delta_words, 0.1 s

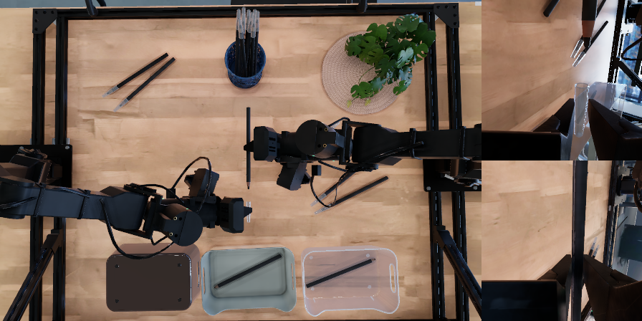R 15 759 61, -85 52 1, -52 -85 1, 8. L 5 757 -71, 85 53 0, 53 -85 1, 10. Camera 859, -1 100 4, 100 1 0

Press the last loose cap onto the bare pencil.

R close 8 L away 4 tipaway 0 close 10
